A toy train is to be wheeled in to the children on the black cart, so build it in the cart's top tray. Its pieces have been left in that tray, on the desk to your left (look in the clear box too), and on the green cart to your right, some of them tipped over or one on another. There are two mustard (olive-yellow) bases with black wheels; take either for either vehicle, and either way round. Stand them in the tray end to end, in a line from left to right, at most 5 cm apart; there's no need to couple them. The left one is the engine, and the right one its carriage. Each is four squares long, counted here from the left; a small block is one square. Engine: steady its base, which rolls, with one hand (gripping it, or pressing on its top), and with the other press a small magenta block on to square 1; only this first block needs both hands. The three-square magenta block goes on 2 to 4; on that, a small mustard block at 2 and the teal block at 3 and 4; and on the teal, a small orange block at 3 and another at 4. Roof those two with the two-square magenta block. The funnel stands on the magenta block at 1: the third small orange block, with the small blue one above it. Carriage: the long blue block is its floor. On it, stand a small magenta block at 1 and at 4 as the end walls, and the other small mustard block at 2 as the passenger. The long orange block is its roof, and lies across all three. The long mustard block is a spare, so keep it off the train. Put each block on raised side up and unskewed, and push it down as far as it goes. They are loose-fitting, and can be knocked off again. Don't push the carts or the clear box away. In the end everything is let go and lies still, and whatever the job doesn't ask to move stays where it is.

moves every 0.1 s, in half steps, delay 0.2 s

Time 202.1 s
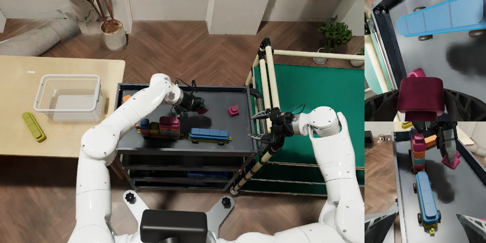C563 R571728359424561523526496596067e614688266 L530749390568573508428565526041e441688322

L537502474524530503490
L535504474524530503490
L535504474524530503490
L533504474524530503490e522478501
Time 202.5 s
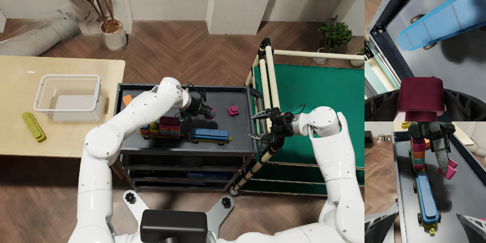C563 R571728359424561523526496596067e614688266 L538750384568573505436556552041e443687322

L531504476524532501490e524476501
L531504478526532501490
L531506480526530501490
L529510476524530501490
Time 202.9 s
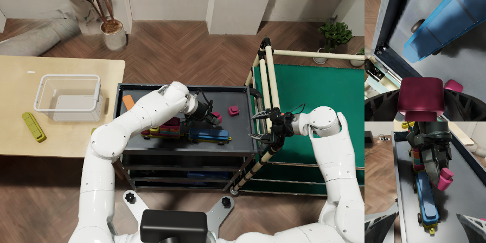C563 R571728359424561523526496596067e614688266 L544751379569573503450544575041e447684322

L527510481524530501490
L525512481524530501490
L521514485526530499490
L519514487524530499490
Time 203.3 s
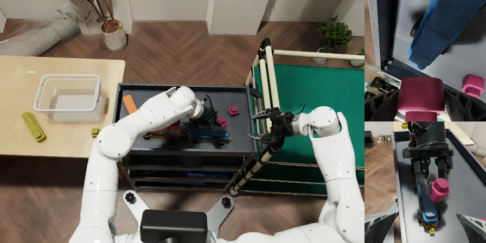C563 R571728359424561523526496596067e614688266 L550754374569572500469529591041e451683322

L510510493514516501490
L510510495512514499490
L508512496516518499490
L508514496516516499490
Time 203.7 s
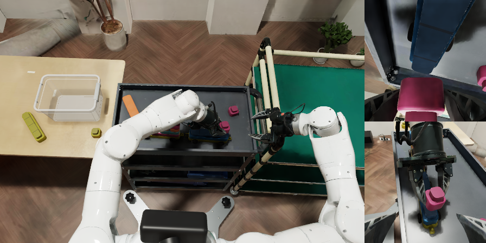C563 R571728359424561523526496596067e614688266 L553756371570572498487516598041e454683322

L506506498508510500490
L502510498506510500490
L504510500512514499490
L504514498514516499490
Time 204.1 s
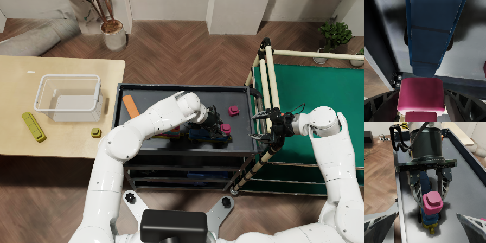C563 R571728359424561523526496596067e614688266 L554758370570571496497508600041e456684322

L506512500512514499490
L502508502506506500490
hold
hold
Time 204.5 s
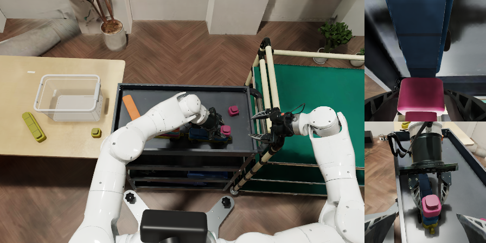C563 R571728359424561523526496596067e614688266 L555760369570571495508500600041e458685321

L500500506
L500500506
hold
hold
hold
